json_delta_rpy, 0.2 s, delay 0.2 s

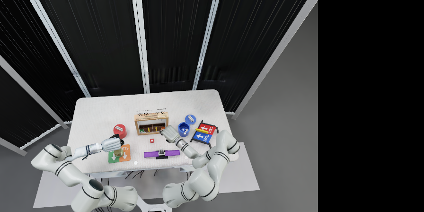R 370 -99 109, 4 41 -91, 71 63 32, 36, tips -17 94 113, -33 125 135, -29 87 77, -41 86 60, -60 81 54. L 360 205 150, 54 -10 -83, -17 -99 1, 18, tips 15 96 108, 41 112 136, 36 84 80, 49 85 63, 64 81 53. Camera -121 -46 1233, 55 -2 -83, -6 -100 -1

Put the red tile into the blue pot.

{"right": {"position": {"x": 1.8, "y": 6.1, "z": -4.9}, "rotation": {"roll": 1.9, "pitch": 1.9, "yaw": -2.2}, "grip": 0.38}, "left": {"position": {"x": -4.9, "y": 16.7, "z": 5.0}, "rotation": {"roll": 0.3, "pitch": 0.5, "yaw": -0.2}, "grip": 0.23}}
